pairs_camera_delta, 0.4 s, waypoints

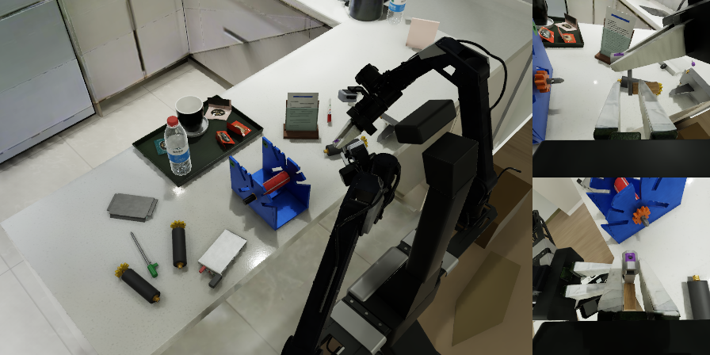R 203 -98 1396, -71 68 18, -24 -47 85, 20. L 228 -62 1379, -31 -59 75, 89 -45 2, 22. Camera 1148, 0 -66 -75

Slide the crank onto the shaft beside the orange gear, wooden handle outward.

R: grip=-13 | L: position x=+9 y=+12 z=-16 rotation rx=+0.1 ry=+0.5 rz=-0.1 grip=+1
